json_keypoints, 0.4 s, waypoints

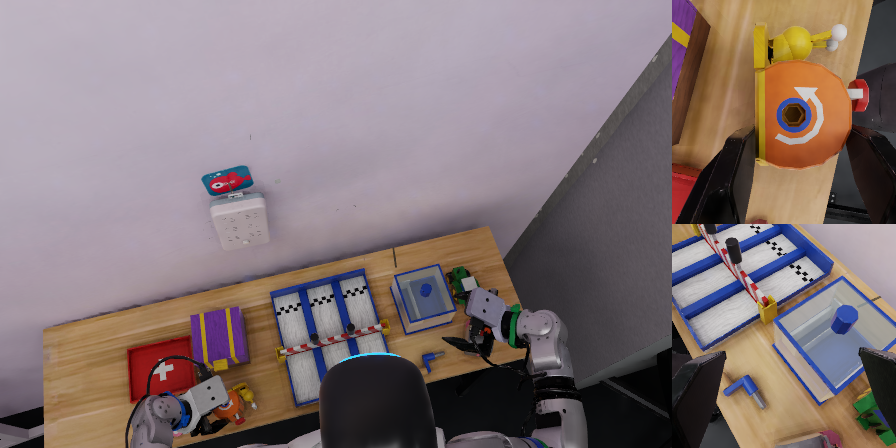R 263 -187 153, 33 73 -59, 92 -40 3, 80. L 140 259 49, 18 -47 -87, -91 -41 3, 49. Camera -32 31 1159, 44 -1 -90, -5 -100 -1
{"right": {"points": [223.4, -274.6, 223.8, 217.6, -166.9, 151.4, 309.2, -206.4, 154.1]}, "left": {"points": [118.4, 315.1, 153.1, 108.6, 244.6, 50.4, 171.7, 273.3, 48.1]}}

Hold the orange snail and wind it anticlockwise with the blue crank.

{"right": {"points": [181.4, -201.1, 223.5, 206.7, -105.8, 138.8, 288.1, -135.7, 188.3]}, "left": {"points": [112.0, 241.0, 188.0, 143.9, 144.7, 122.4, 165.8, 158.2, 118.5]}}
